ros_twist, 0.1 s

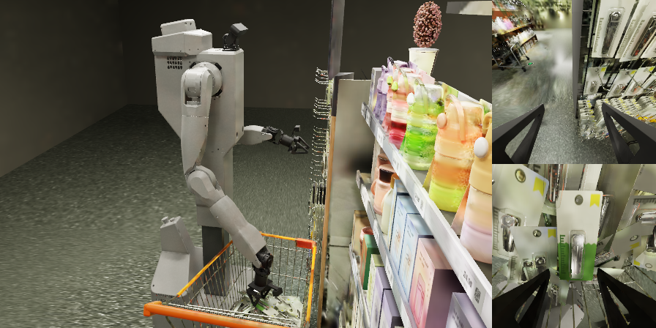R 317 -411 528, -8 -3 -100, -41 -91 6, 71. L 449 245 1037, 94 -1 -33, -1 -100 1, 89. Base. Camera 609 -1996 1764, -20 92 -34, 98 22 0

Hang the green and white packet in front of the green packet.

right_twist: {linear: {x: -0.001, y: -0.031, z: -0.006}, angular: {x: -0.04, y: 0.00, z: -0.02}}
right_gripper: {position: 0.072}
left_twist: {linear: {x: 0.000, y: 0.000, z: 0.000}, angular: {x: 0.00, y: 0.00, z: 0.00}}
left_gripper: {position: 0.089}
cmd_vel: {linear: {x: 0.000, y: 0.000}, angular: {z: 0.00}}
